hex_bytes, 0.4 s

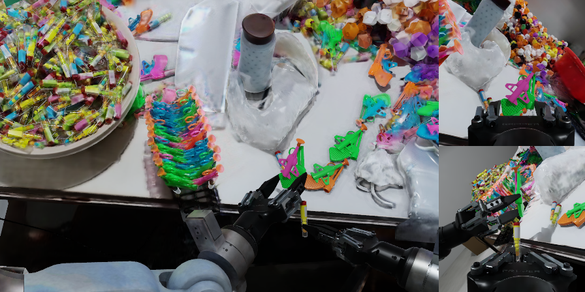R 158 1042 375, -84 25 47, 50 69 53, 8. L 127 1006 455, 54 32 78, 72 -65 -23, 57. Camera 1093, 0 89 46, 100 0 0

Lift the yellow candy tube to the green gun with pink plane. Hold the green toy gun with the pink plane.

869804819800800800FFF80080E80F7FE7FE804D93
